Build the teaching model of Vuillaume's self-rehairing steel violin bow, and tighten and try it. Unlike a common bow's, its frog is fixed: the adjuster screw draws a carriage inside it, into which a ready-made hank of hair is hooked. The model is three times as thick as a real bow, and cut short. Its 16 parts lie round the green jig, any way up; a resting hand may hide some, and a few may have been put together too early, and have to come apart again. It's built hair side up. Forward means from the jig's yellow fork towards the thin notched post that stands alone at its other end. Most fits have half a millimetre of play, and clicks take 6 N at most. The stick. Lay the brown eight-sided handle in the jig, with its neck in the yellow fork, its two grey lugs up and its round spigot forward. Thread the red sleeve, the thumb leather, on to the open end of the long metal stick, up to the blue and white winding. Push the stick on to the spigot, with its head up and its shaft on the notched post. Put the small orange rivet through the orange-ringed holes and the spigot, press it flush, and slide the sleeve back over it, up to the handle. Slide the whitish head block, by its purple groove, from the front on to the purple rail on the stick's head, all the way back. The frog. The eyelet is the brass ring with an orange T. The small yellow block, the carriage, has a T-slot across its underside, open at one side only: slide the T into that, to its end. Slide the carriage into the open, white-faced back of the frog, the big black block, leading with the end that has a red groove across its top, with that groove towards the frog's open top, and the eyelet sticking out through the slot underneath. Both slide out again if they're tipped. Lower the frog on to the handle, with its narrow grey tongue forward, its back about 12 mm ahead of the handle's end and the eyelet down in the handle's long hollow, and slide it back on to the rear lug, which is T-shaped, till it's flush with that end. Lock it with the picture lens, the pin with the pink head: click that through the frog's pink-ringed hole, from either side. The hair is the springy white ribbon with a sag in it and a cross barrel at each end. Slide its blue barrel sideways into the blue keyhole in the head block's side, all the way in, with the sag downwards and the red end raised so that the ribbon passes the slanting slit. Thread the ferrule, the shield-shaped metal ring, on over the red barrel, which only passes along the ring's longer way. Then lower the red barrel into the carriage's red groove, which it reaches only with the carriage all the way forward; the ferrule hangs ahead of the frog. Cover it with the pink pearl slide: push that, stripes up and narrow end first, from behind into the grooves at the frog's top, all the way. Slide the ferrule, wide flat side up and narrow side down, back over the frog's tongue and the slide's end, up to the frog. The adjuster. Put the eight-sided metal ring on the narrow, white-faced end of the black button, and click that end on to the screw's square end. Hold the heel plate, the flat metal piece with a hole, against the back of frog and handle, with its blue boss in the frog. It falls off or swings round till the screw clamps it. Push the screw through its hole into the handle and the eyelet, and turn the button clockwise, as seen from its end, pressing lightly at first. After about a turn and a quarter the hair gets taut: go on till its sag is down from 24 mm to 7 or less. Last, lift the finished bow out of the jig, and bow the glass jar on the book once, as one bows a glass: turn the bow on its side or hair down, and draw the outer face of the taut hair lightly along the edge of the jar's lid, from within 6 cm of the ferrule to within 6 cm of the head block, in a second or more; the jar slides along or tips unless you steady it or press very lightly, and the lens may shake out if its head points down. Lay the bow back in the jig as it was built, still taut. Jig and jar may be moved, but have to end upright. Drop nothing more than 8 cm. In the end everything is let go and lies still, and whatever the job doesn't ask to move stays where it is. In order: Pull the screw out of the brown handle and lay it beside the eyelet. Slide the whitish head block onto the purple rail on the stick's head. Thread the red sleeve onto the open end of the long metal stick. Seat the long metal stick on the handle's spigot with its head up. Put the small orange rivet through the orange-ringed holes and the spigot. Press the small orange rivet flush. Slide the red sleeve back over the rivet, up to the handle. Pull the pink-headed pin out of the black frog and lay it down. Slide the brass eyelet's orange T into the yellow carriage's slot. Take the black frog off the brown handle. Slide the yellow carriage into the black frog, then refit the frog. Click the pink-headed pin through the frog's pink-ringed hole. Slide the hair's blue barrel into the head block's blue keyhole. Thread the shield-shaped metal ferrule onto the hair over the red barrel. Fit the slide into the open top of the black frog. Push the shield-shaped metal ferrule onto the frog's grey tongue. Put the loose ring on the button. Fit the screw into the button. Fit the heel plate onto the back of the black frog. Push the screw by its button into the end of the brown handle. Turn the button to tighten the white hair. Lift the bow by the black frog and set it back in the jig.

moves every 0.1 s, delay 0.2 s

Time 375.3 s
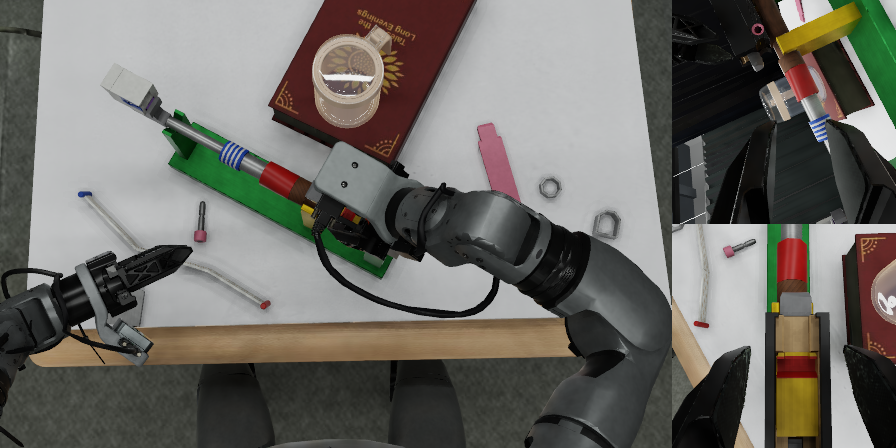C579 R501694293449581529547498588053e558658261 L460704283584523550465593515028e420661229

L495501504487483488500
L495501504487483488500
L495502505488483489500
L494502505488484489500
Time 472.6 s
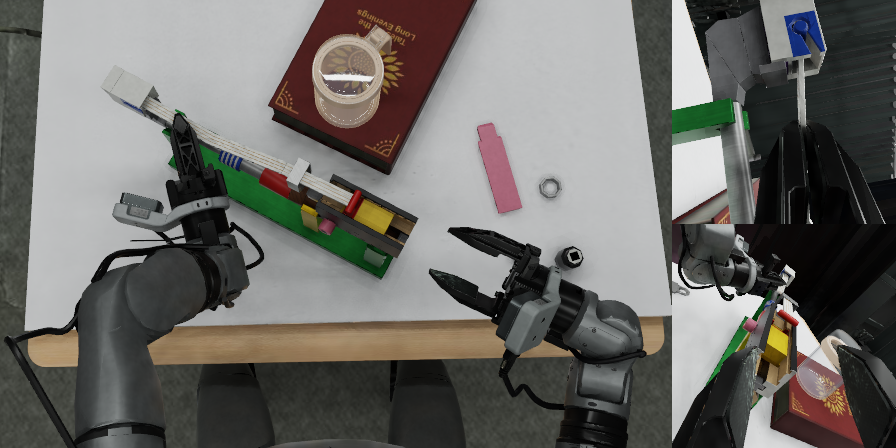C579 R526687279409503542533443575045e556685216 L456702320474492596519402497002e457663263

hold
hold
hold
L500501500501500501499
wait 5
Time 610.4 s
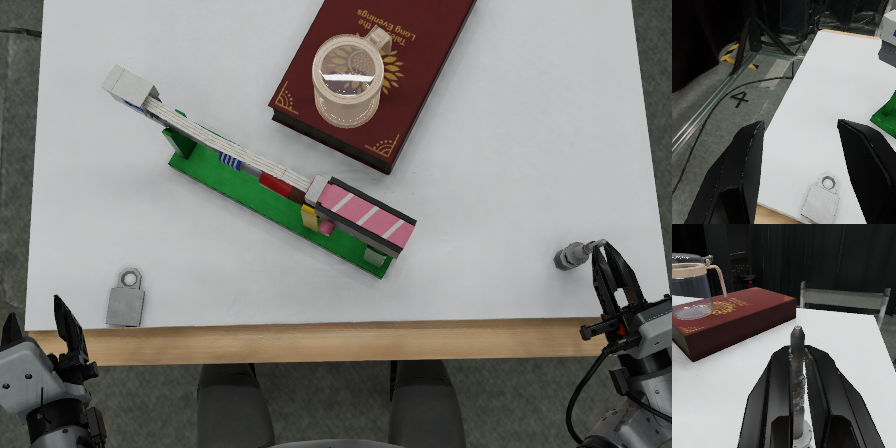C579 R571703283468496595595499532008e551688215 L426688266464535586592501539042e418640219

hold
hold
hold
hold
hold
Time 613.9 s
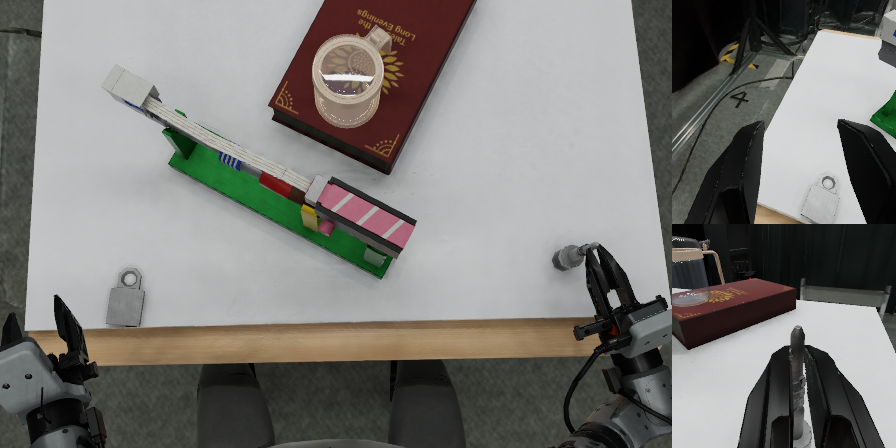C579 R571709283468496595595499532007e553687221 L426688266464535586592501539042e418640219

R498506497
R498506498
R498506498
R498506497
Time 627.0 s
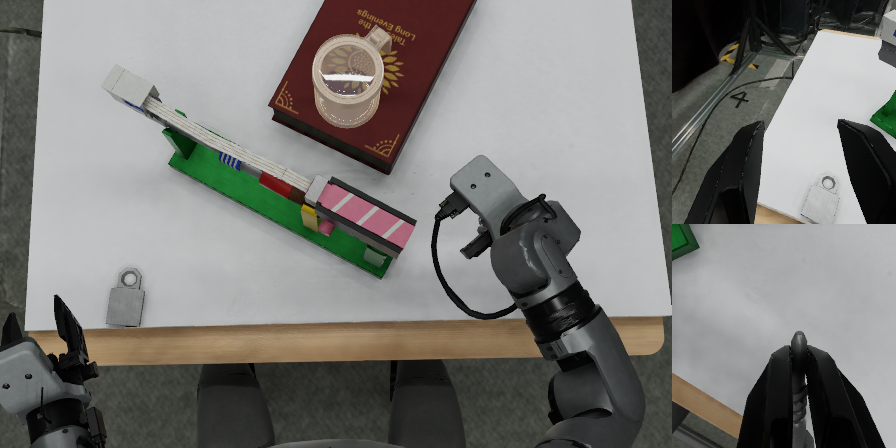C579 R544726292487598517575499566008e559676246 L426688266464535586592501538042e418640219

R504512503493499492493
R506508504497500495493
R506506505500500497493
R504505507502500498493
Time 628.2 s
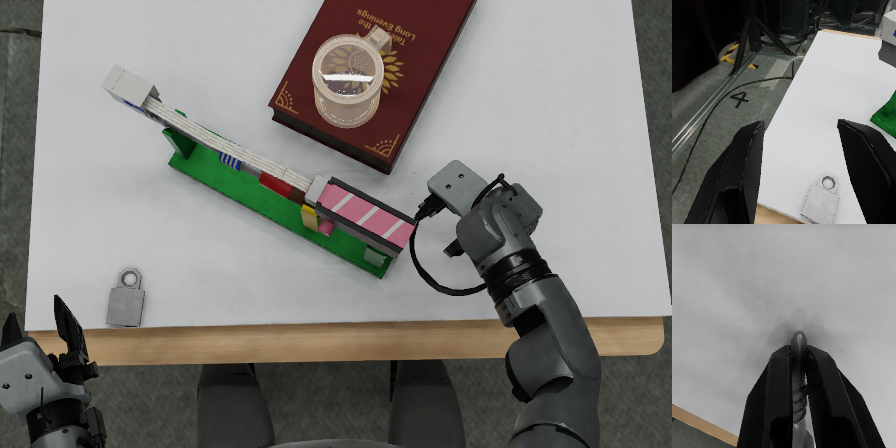C579 R543738290495600501574503567008e550676253 L426688266464535586592501538042e418640219

R503497506
R503497505
R504497505
R503497506
R503497506
R503497505
R504497505
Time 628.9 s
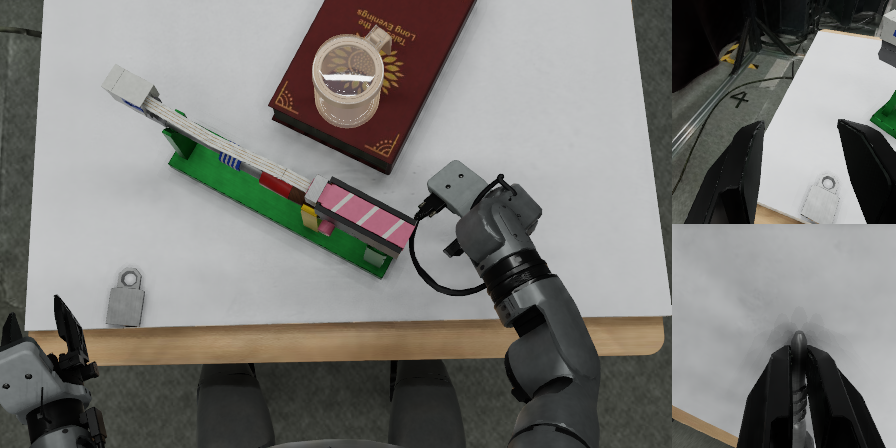C579 R543738290495600501574503567008e550676253 L426688266464535586592501538042e418640219

R503497505
R503497506
R504497505
R504497505
R503497506
R504497506
R504497505
R503497505
R503497506
R503497506
R503497505
R503497505
R504497506
R504497505
R503497505502500498514
R503497506502500498514
R504497506502500498510
R504497506
R504497506
R504497506
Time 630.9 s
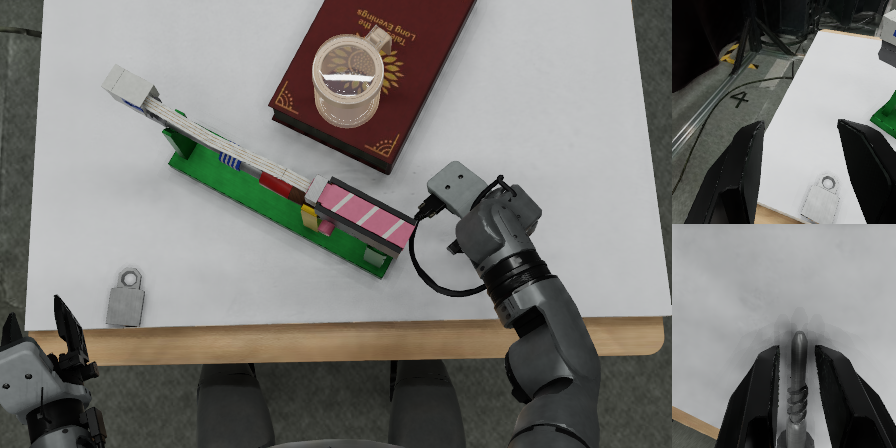C579 R543738290495600502574502568020e550676253 L426688266464535586592501538042e418640219

R504497506
R504497505
R504496506
R503496506
R503496506
R503496506
R503496506
R503496506
R504496506
R504497506
R504497506
R504497506
R504496506
R504496506
R503496506
R503496506
R504496506
R504496506
R504497506
R504497506
R504497506
R504496506
R504496506
R503496506
R503496506
R504489506 L493508506498507498516
R504481506 L486516512495513495516
R504478505 L486529507494512498509
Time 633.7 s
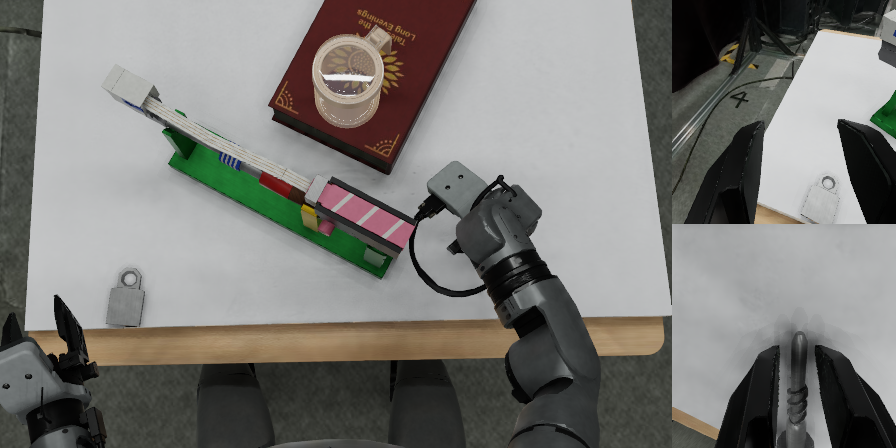C579 R543738291495600502574502568020e550676253 L426689266466535587593500536045e418640219

R502480504 L495537499494511501500
R502482505 L504537496495511502500
R502487506 L504535494496511504500
R503491507 L507536494497511504500
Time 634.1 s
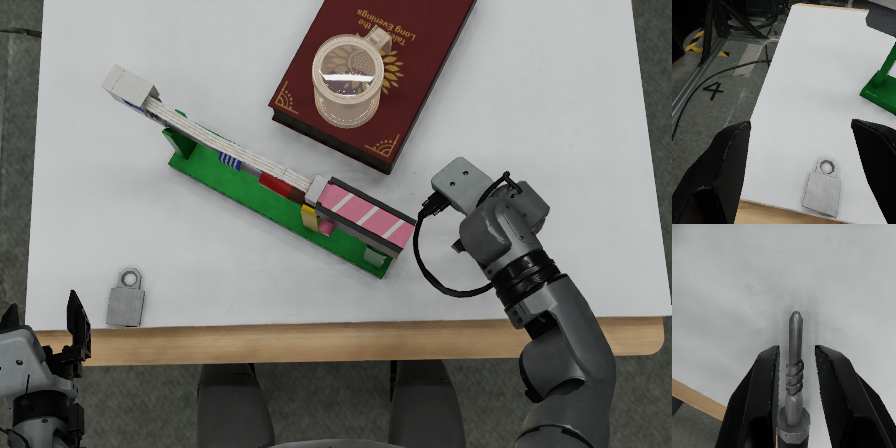C579 R543733290495600502574502568020e553675252 L424699268481543588598499522057e418643220

R502494507 L508536494497511504500
R503495508502500498500 L507536495498511504500
R503495508502500498500 L506536496498511503500
R503495508 L505534496499510503500
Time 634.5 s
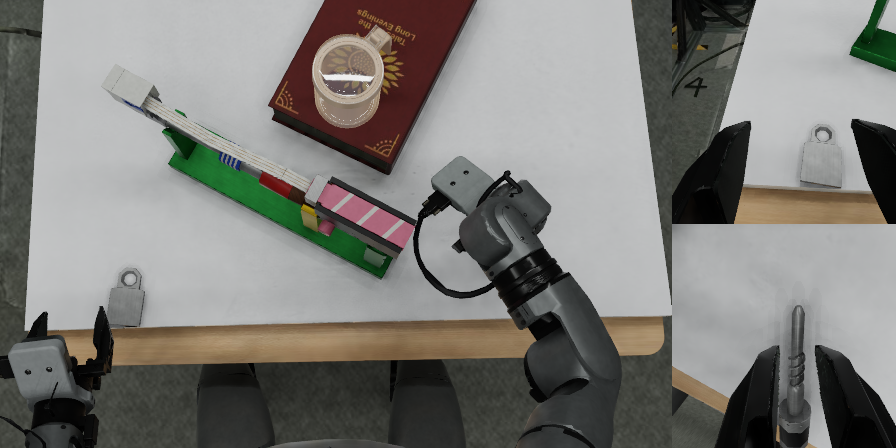C579 R543731290495600501573503568020e554674253 L428713266492546588600503508057e418653222

R503496507 L500522498499506503500
R503496507 L499518499500504503500
R503496507 L500517499500504502500
R503496507 L500518499499504501500
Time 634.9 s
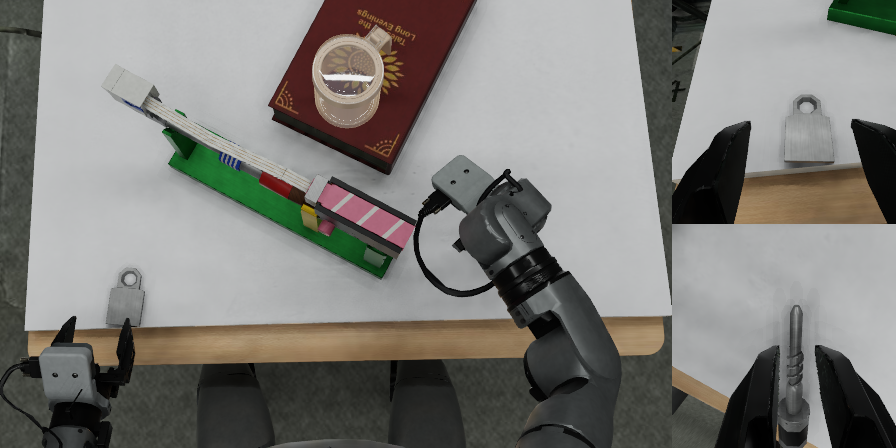C579 R543731290496600501574502568020e554674253 L432724265502547588600505495057e420663222

R503496507 L498514501500503502500
R503496507 L498512501500502501500
R503495507 L498510500500502501500
R502496505 L497508500
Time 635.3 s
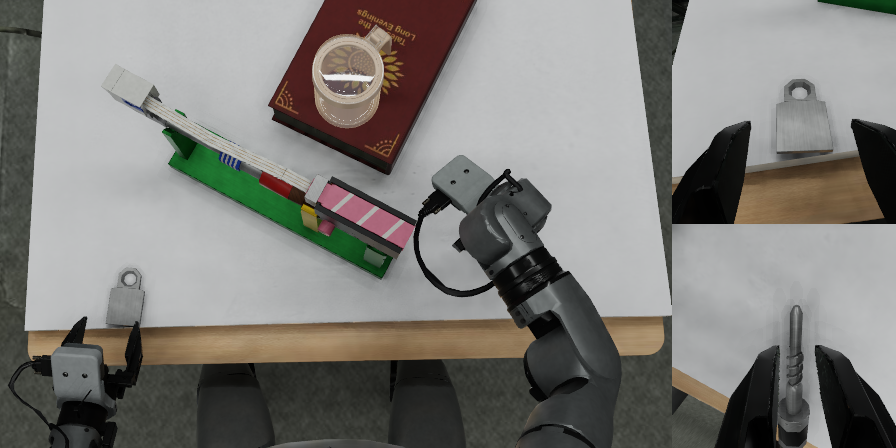C579 R543731290496600501574502568020e554674253 L433729264507548587599504490057e422667222

R502497505 L498508500500502501500
R502497505 L499508500
R502497505 L498507501500501502500
R502497505 L498504501
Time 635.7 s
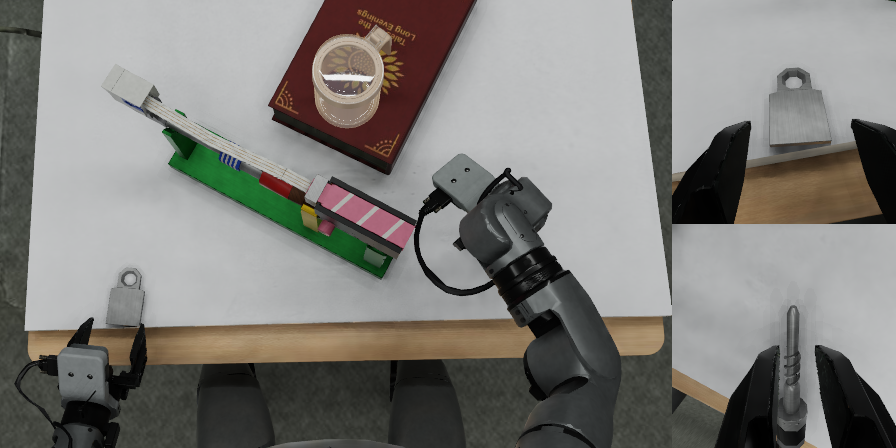C579 R544731290496600501574502568020e553674253 L434733264509548587599504487057e424670222

R502497505 L497502500
R502497505 L497501499
R501497504 L498501499
R501498502 L498501500
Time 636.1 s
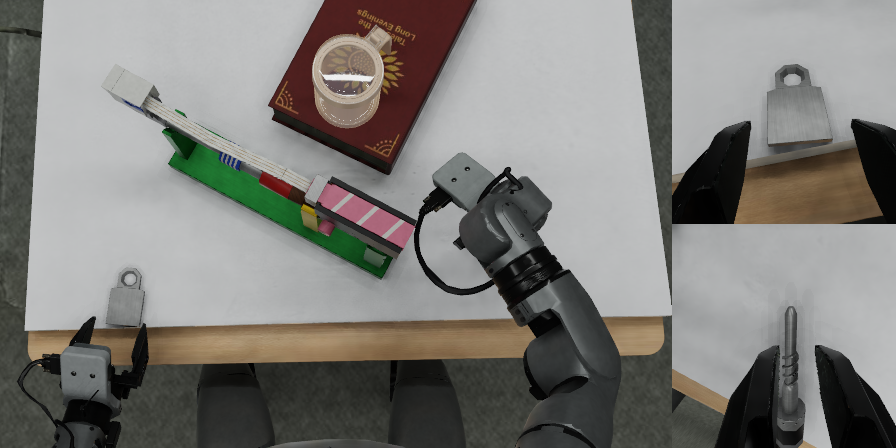C579 R544730291497600502574501568020e553674253 L434733264510548587599505486057e424671222

L498501500
L498501500
L498501500
L498501500
L498501500
L498501500
L498501500
L498501500
L498501500
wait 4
L500504506499499500500
L500507512499498500500
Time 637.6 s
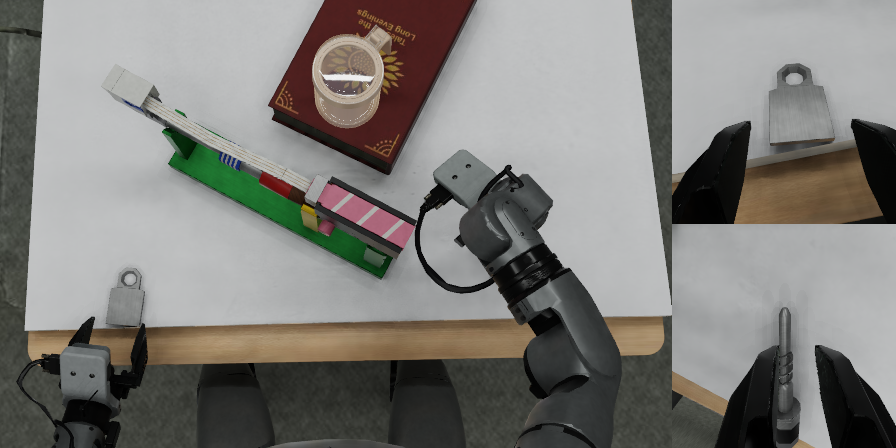C579 R544730292497600503574500568020e553673253 L434734265509548587599505487057e424672222

L500508515500497500500
L499507513500497500500
L499504509
L498503508
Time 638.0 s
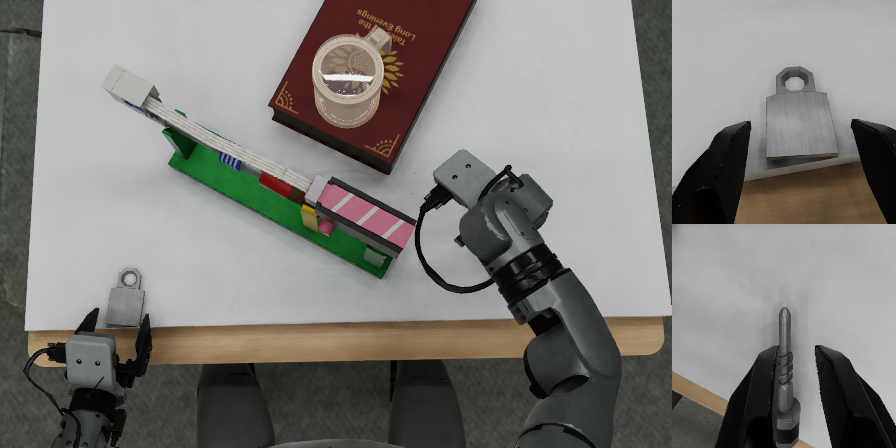C579 R544730292497600503574500568020e553673253 L434736268508549587599504489057e426673223

L499503508
L499503509
L499502508
L499502508
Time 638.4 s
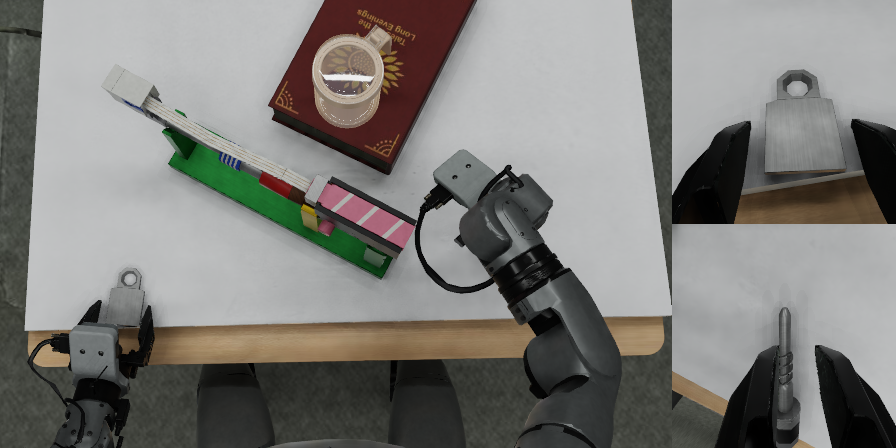C579 R544730292497600503574500568020e553673253 L434738271507549587599504490057e427674224

L500502507
L499501506
L499499504
L499499503501500500460
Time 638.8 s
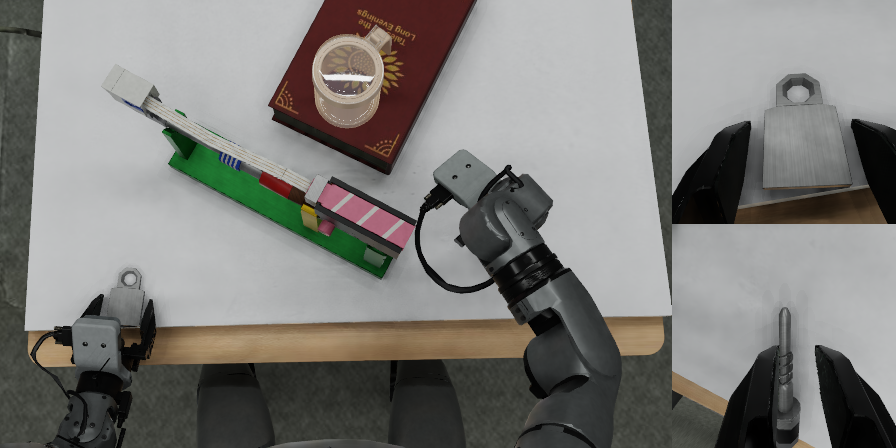C579 R544730292497600503574500568020e553673253 L434739272507549587599504490057e427675225

L500499502501500500460
L499499502501499500460
L500499502500499500460
L500499502500500500460
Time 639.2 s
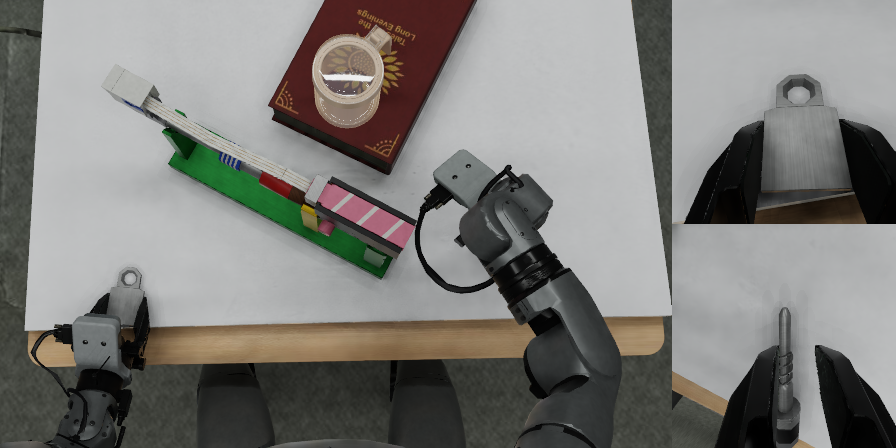C579 R544730292497600503574500568020e553673253 L434739273507549587599504489042e427675225

L500499501500500500460
hold
hold
hold
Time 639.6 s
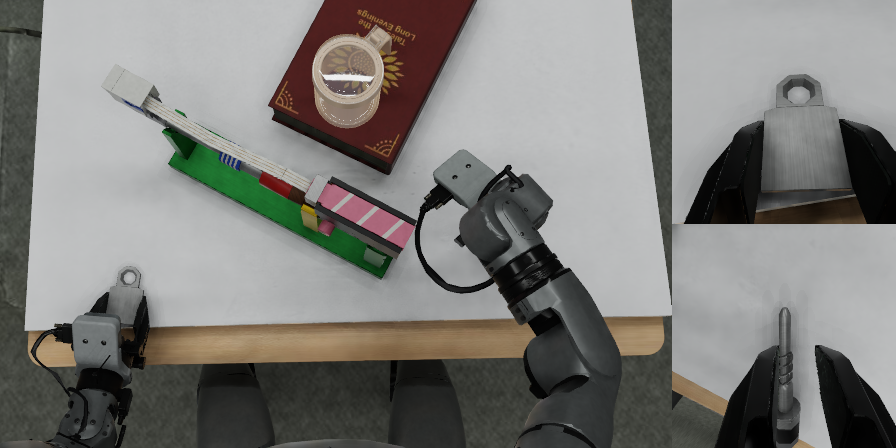C579 R544730292497600503574500568020e553673253 L434739273506549587599505490042e427675225

hold
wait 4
R504499503504499507500 L500487501
R509498506507499513500 L500474500
R506497505508495515500 L504465496497505499490
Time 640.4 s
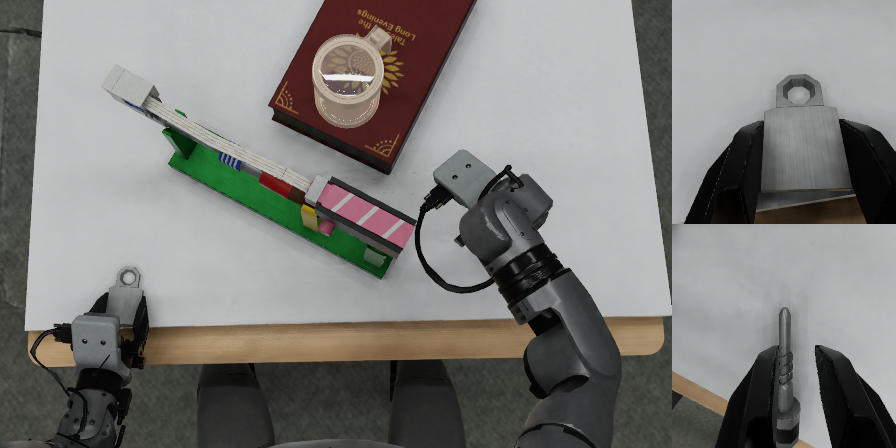C579 R545730292496600504574500568020e555674252 L433737273505549587599505491042e426672225

R498496504508490513500 L510465492493510497490
R495496502507489511500 L512469491492512496490
R495496499508488510500 L520472489491514496490
R495496496509487510500 L526472488490515496490
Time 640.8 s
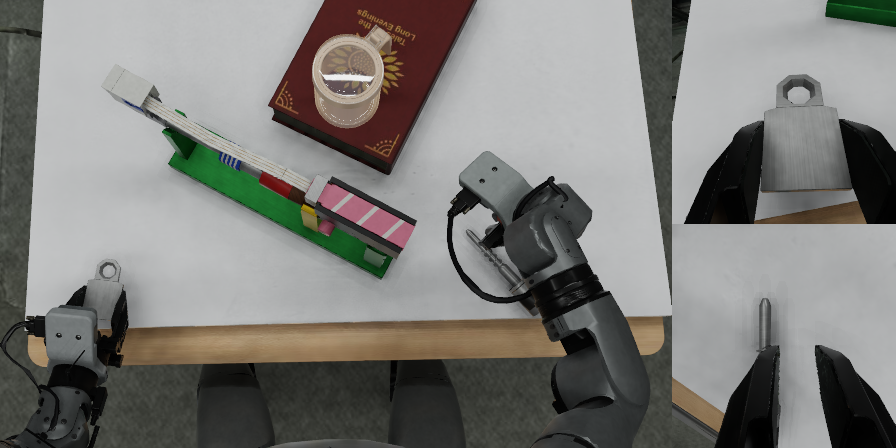C579 R548729293483598511569503573020e560674248 L431725273509552585599506486042e420661226

R495496497507489508500 L523479490491512497490
R493495497508489509500 L531484490491513496490
R493495494509488510500 L537484490490515496490
R494496494508490508500 L531486492492512497490
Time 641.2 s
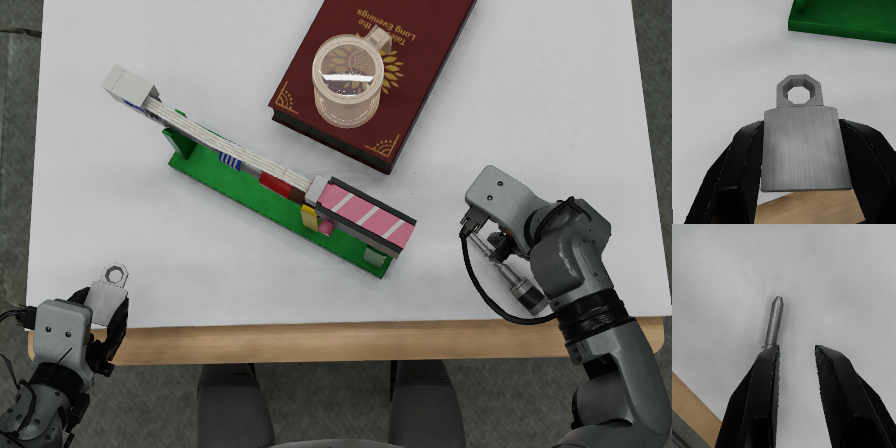C579 R547728291473595516557502582020e564674242 L437715271522559578596502472042e417646224

R492494496509490508500 L535490493492512497490
R492494494509490508500 L540491494493514497490
R494495493508491508500 L538490496494513497490
R492494494509491508500 L539494495494513497490
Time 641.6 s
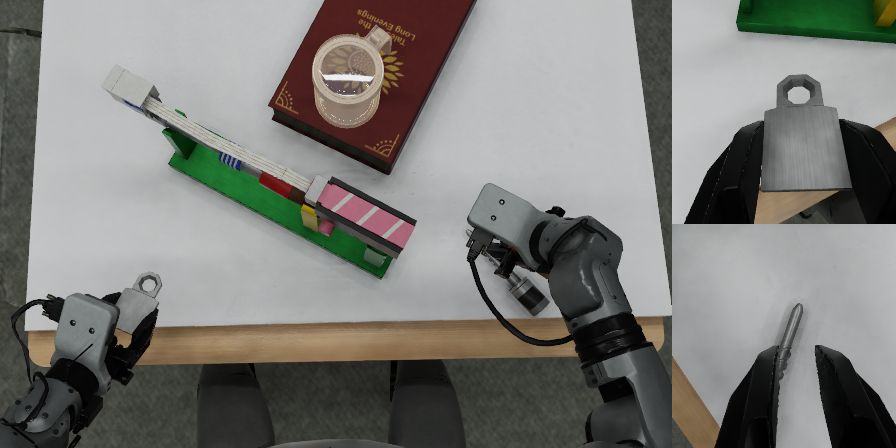C579 R545728288461590520544499590020e567674236 L449710268536566566590495457042e418640222

R492494492510491508500 L541495496493513497490
R492494491509491508500 L542496497493512497490
R491493492510491508500 L544498498493512497490
R490493491510491508500 L545500498494513496490
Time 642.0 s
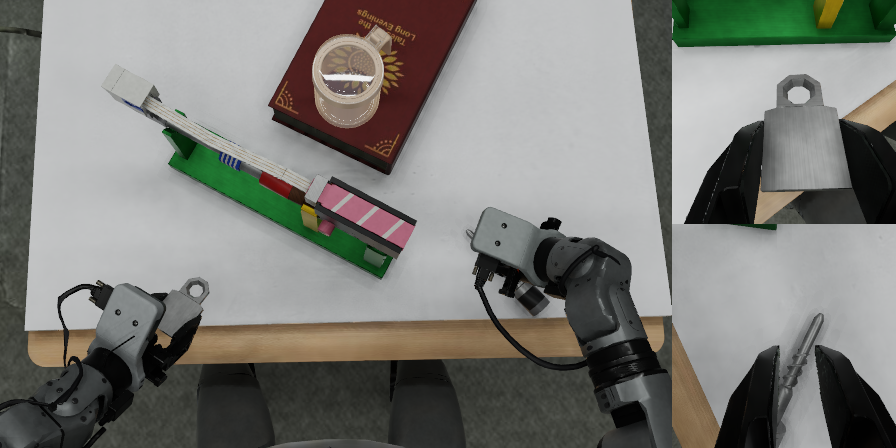C579 R543727285453585523535494593020e569674231 L460708267546569556583490445042e418640224

R491494490510491507500 L543499498494512496490
R490493490510491507500 L541500499494512497490
R489493489511491508500 L543501501494512497490
R490494489510492508500 L541502502495512497490
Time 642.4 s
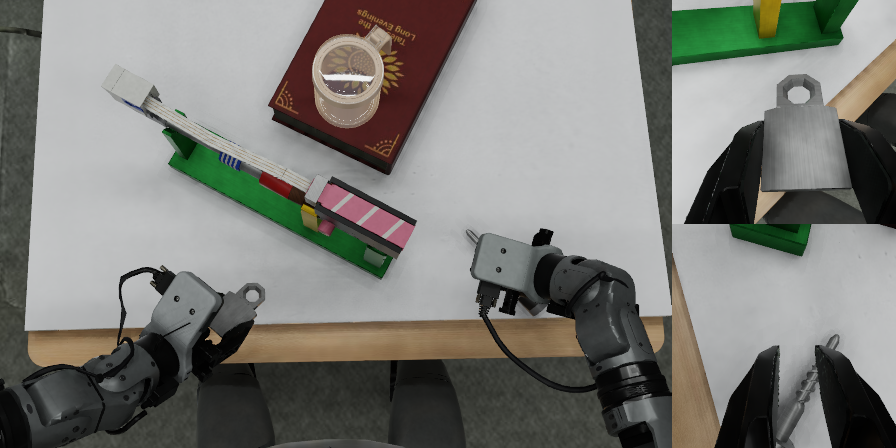C579 R540725282444578526524485596020e570674226 L475708266555571543574482435042e419645232

R491494489511492508500 L538504505495511497490
R490495488511492508500 L539504507495512496490
R490496488510493507500 L536503507496511496490
R489495488511493507500 L536504510495511495490
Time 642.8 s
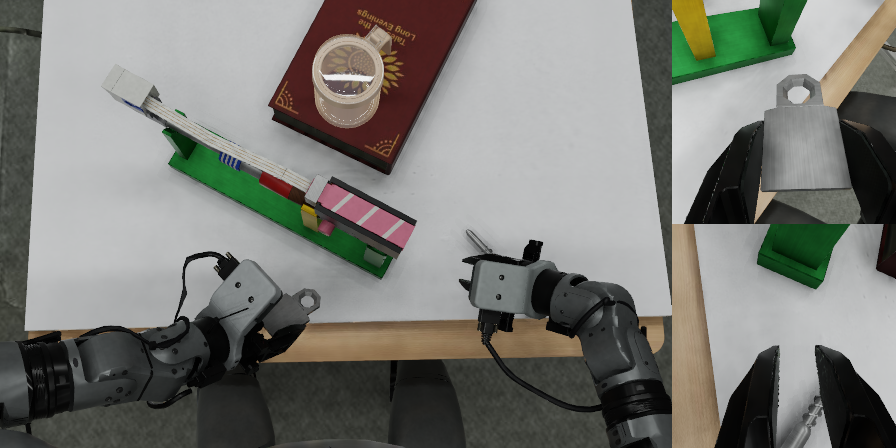C579 R536723278434570529515475596020e570674223 L490710266564572528562474426042e424651244

R488495486512492508500 L538504512493512494490
R491496488510494507500 L531502512495509495490
R489495488511494508500 L515499511498504497490e511507508
R487494486512493509500 L507495507
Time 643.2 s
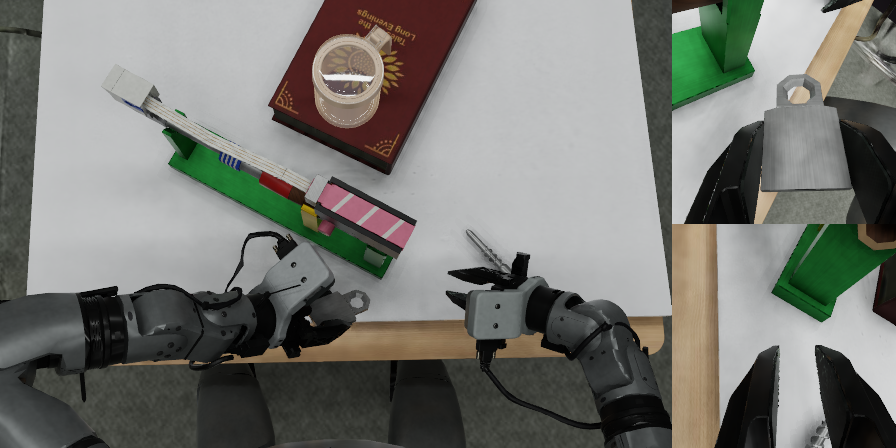C579 R531721274425559530506460592020e569675220 L503714268570570510548464420042e432656253

R484494484515491511500 L507493505502501497490
R484494484516491511500 L507492504502501498490
R484493486516492511500 L507493504502501498490
R484492488516493511500 L507493504502501498490
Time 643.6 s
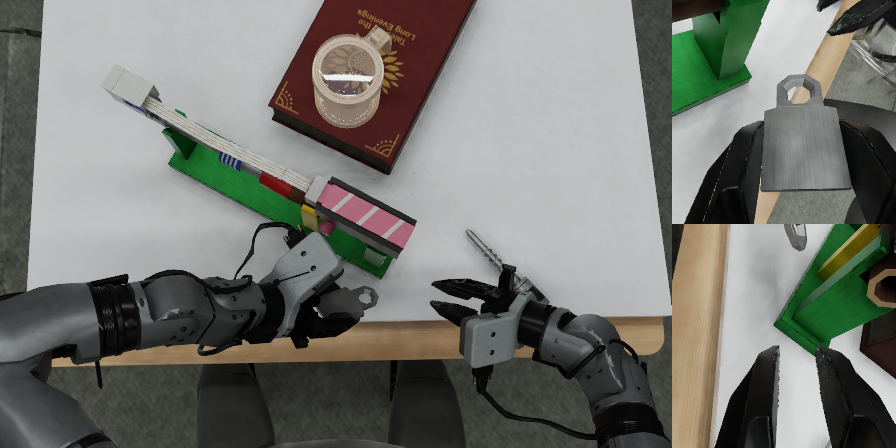C579 R526719270416545531501445583020e567678219 L503715268571570509548462421042e434657254

R485492491516494511500 L507492504502501497490
R485493492516494511500 L507492504502501497490
R492496493510497508500 L507492504502501498490
R494498494508498507500 L506492505503501498490
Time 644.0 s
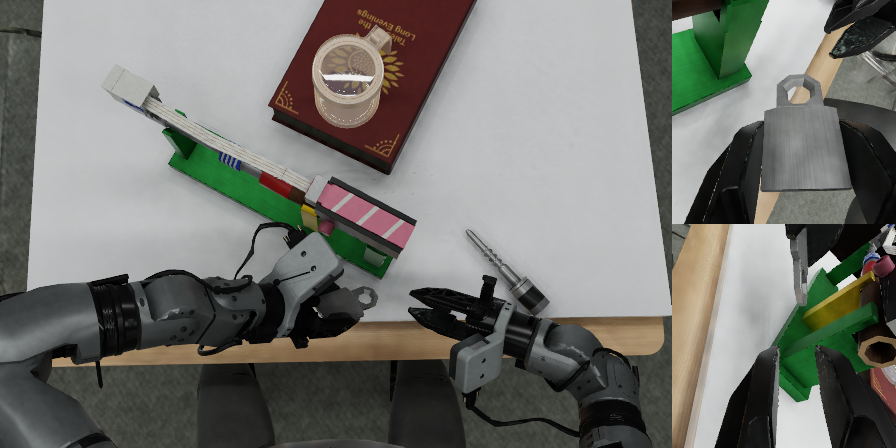C579 R519716269409527531502428569020e562682222 L503715268571570508547462421042e434657254

R494497496509498507500 L506493505503501498490
R492496497509498508500 L507492504502501497490
R495498497507498506500e500499509 L507492504502501497490
R495498498506499506500e504496508 L507492504502501498490
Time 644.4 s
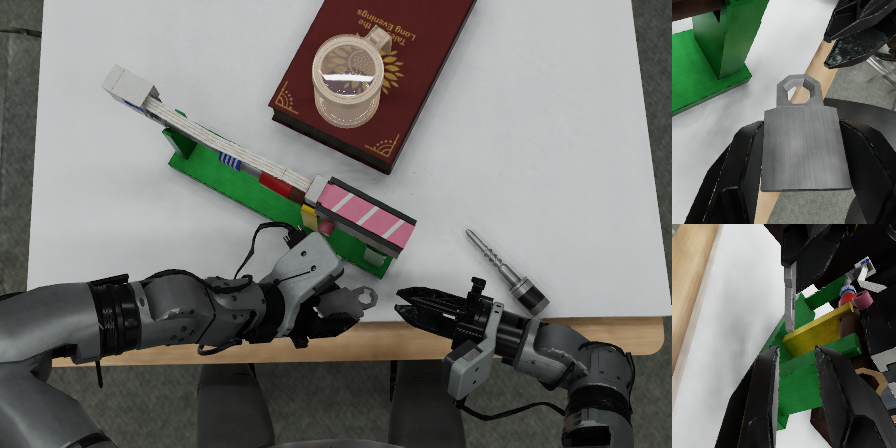C579 R516715269406515531506419558020e559684226 L503715268570571508547462421042e434657255

R494500498506499505500 L507493505502500498490
R492499498506499506500 L506493504502500498490
R494499498505499505500 L507492504503501497490
R497501496502500503500 L507492504502501497490
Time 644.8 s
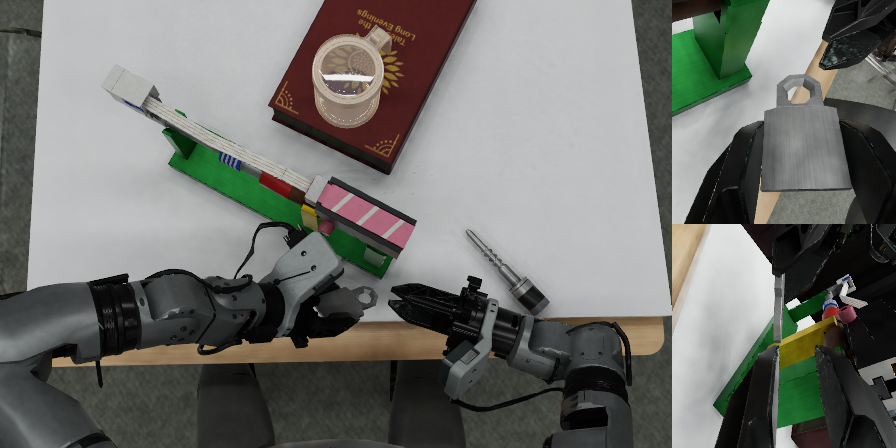C579 R515713270405508530509415551020e559683229 L503715268570571509548462421042e434657255

R499502496 L507492504502501497490
R500501497 L507492504502501497490
R500501496498501502500 L507492504503501498490
R500501496498501502500 L507493504502500498490
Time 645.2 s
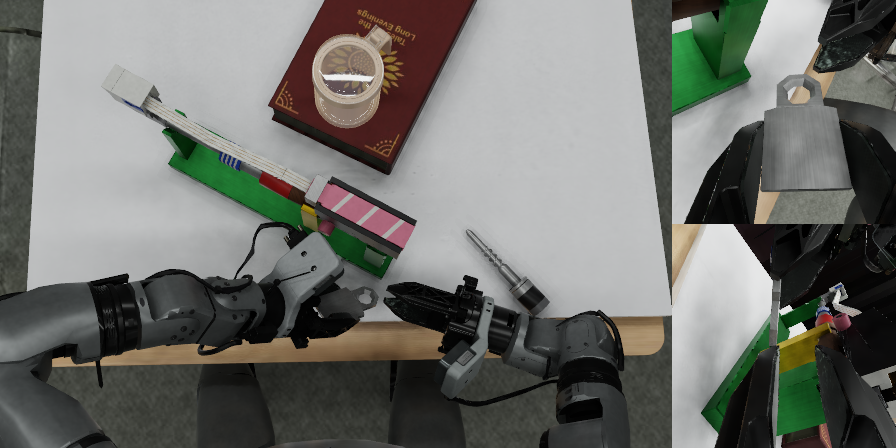C579 R514713270405505530510412547020e559683231 L503715268570571508547462421042e434657255

R500501496498501502500 L507492504502500498490
R500501497 L507492504502501497490
R500501497 L507492503502501497490
R500501497 L507492503502501497490
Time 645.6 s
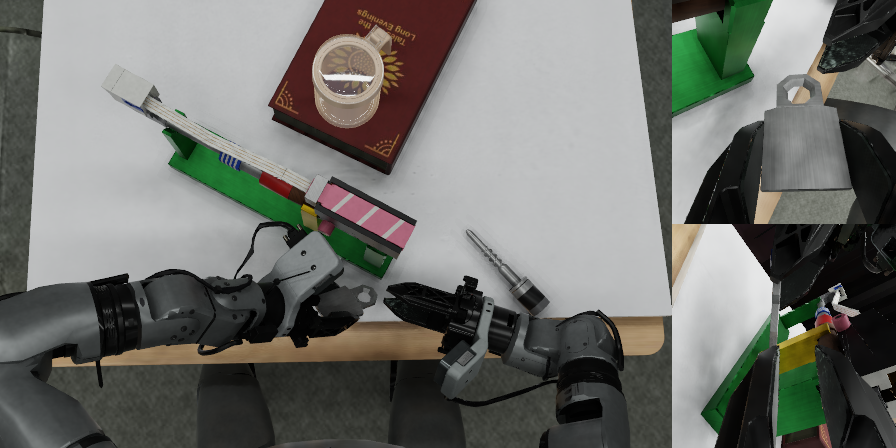C579 R514713270405504530511412547020e559683231 L503715269570571509548463421042e434657255

R500501497 L507492504502501497490
R500501497 L507492504502501497490
R500501497 L507492504502501497490
R500501497 L507492504502501498490
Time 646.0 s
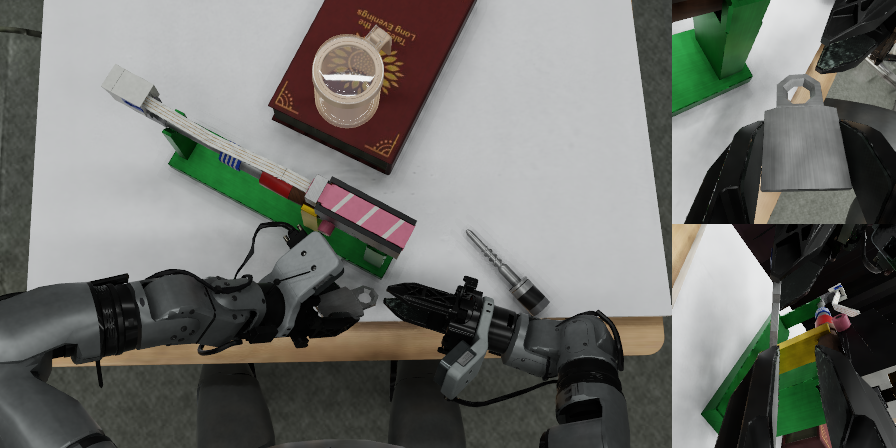C579 R514713270405504530511412547020e559683231 L503715268570571508548462421042e434657255

R500501497 L507492504502501498490
R500501498 L505494503
R500501498 L504495502
R500501498 L505495502
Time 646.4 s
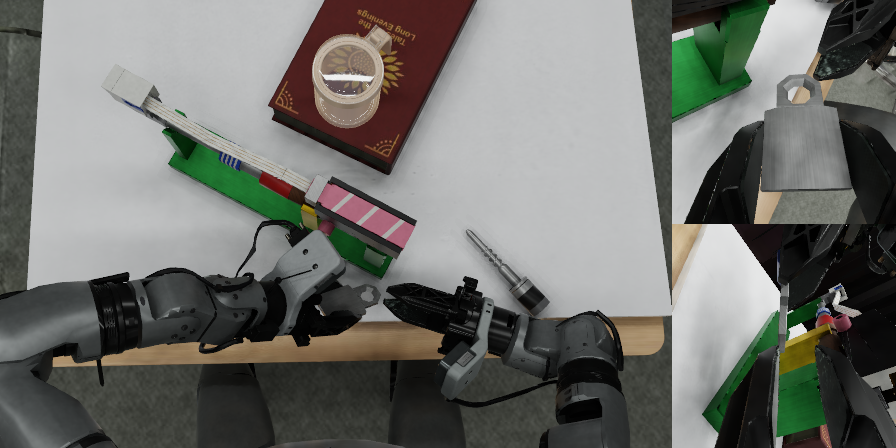C579 R514713270405504530511413547020e559683231 L504714269571570509547462420042e434657255

R500500498 L503497502
R499500498 L503497501
L503497501
L503497501
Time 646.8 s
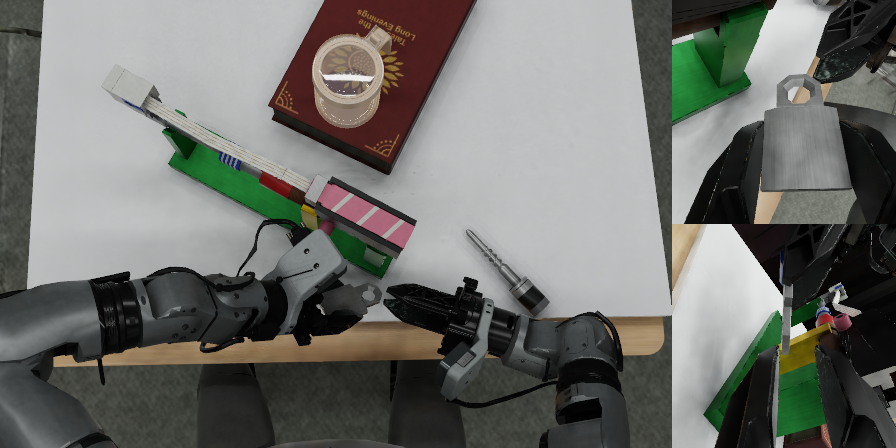C579 R514714269405504530511413548020e559683231 L504713269571570509547463420042e434657255

L503497501
L503497501
L502498501
L501498501
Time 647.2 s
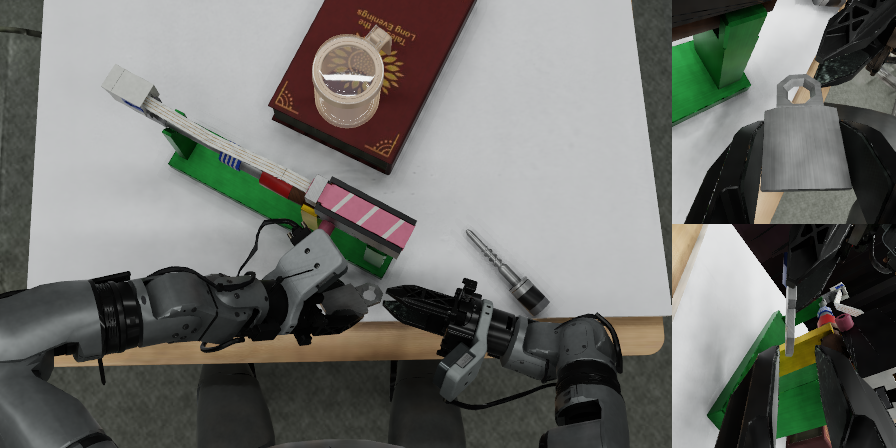C579 R514714269405504530512413548020e558683230 L505713269571569509546463420042e434657255

L501499500
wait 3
R495501502498500501500
R490502504497500502500
R488502505497501502500
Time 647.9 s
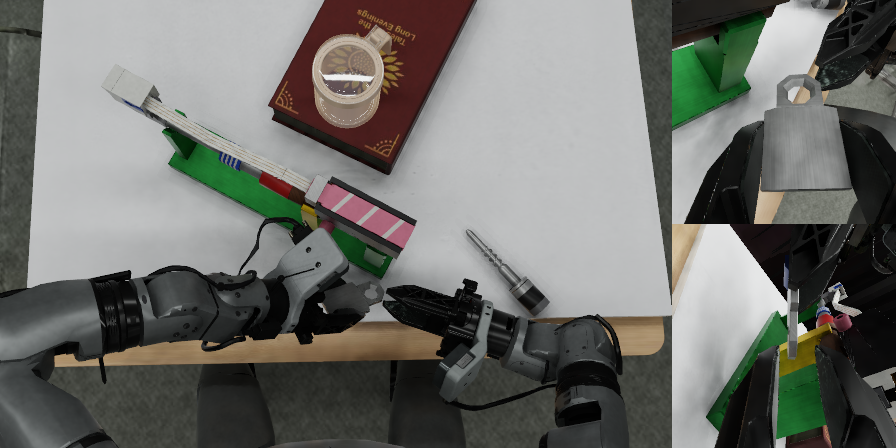C579 R513713269405503530513414549020e558684230 L505713269572569509546463419042e435657255

R489502505
R493500504
R495501504
R495500504e502498504
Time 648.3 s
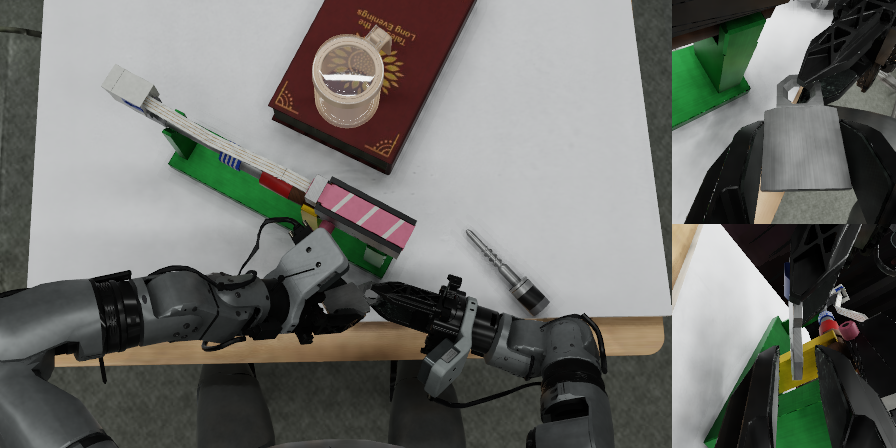C579 R509714270405502530515415551020e556685231 L505713269572569509546463419042e435657255

R492500503e502498504
R492501503
R492500502
R493501502
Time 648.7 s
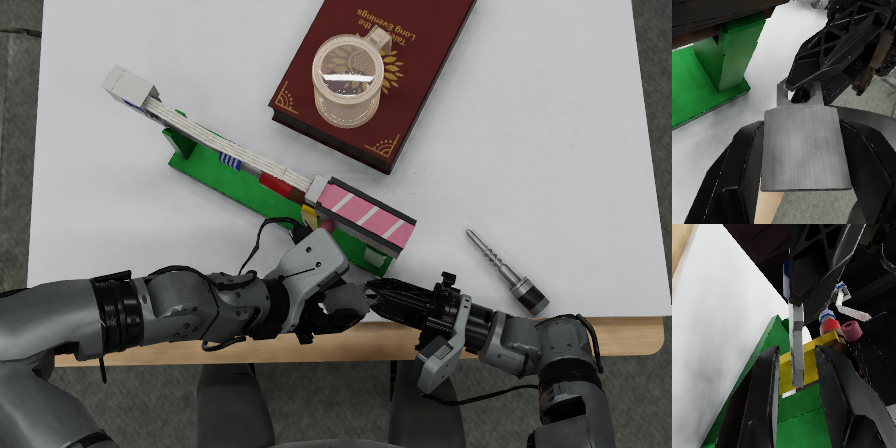C579 R508714271405502531515415551020e556685231 L505713269572569509546463419042e435657255

R495501502
R497501501
R499500501501499500480
R499500501501499500480
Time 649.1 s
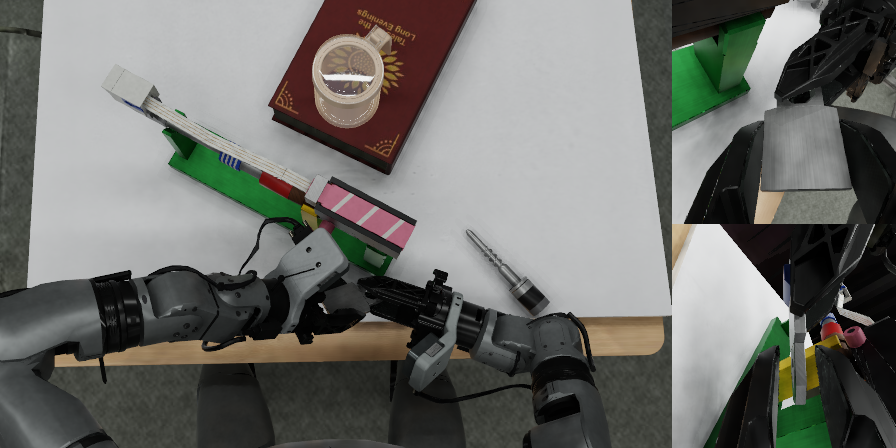C579 R506714272405502531515415551020e555685232 L505713269572569509546463419042e435657255

R499501500500499499492
hold
hold
hold
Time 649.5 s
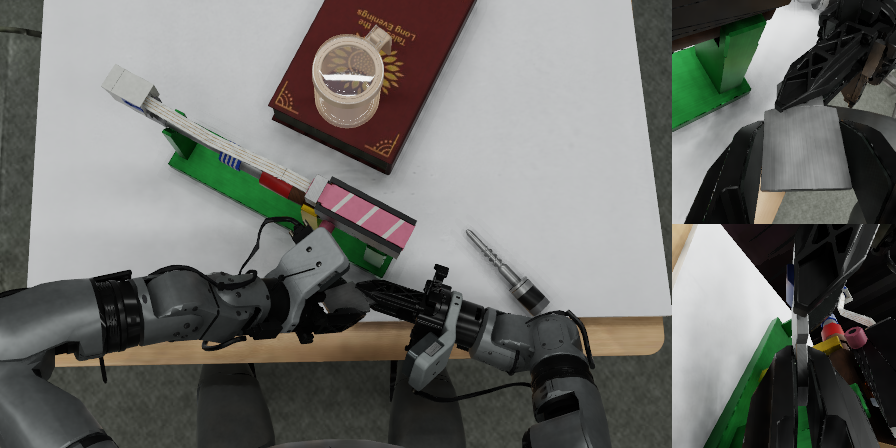C579 R506714272405502531514415551005e555685232 L505713270571569509546463419042e435657255

hold
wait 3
L500500500500500499514
L500500500500500499512
L500500500500500500509
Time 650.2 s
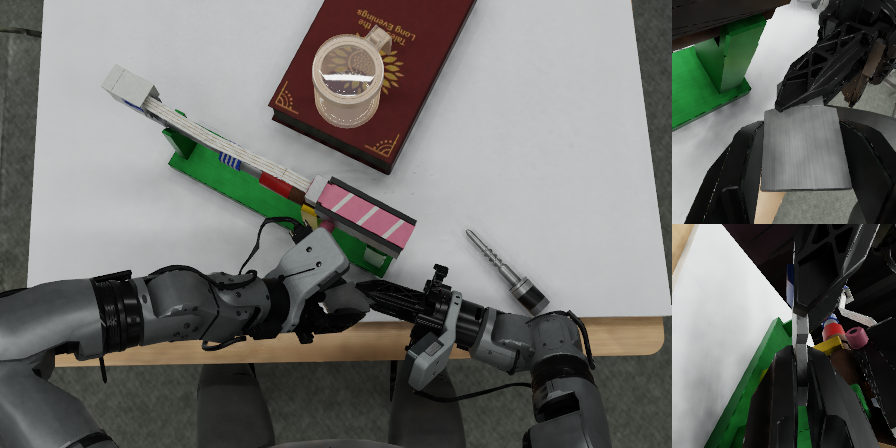C579 R505714272405503531514415551005e555685232 L505713269572569509546463419043e435657255

L498501501
L498502501
L498501501
L492496501
